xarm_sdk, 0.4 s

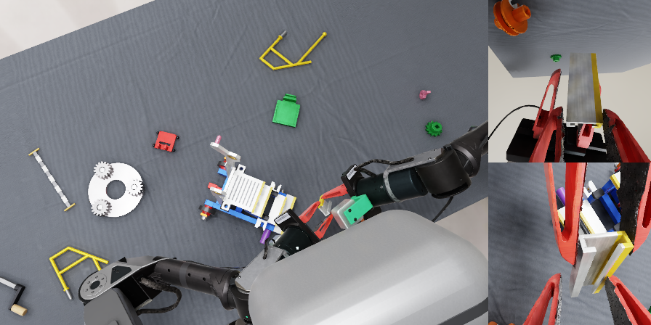R 224 -141 162, 17 59 -79, 94 13 30, 33. L 216 -101 190, 30 -80 -51, 95 27 13, 25. Camera 217 68 923, 21 -10 -97, -44 -90 0
right.set_servo_cartesian([223.9, -140.7, 161.6, 159.0, -32.2, 109.6])
right.set_gripper_position(316)
left.set_servo_cartesian([215.8, -101.0, 190.2, 165.3, 58.1, 93.4])
left.set_gripper_position(240)

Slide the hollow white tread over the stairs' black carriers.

right.set_servo_cartesian([221.7, -150.6, 172.3, 158.9, -31.6, 109.5])
right.set_gripper_position(308)
left.set_servo_cartesian([225.8, -69.5, 183.4, 176.9, 58.7, 108.8])
left.set_gripper_position(0)
